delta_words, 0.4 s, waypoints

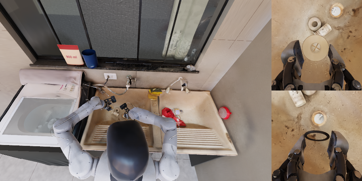R -65 1161 612, -36 84 41, 77 1 64, 49. L -231 1092 655, 38 86 35, 46 15 -88, 55. Camera 1292, 2 78 63, 100 -3 0

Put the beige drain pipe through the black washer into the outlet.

R left 7 down 40 away 12 tipnear 2 cw 1 tipright 2 close 11 L close 15
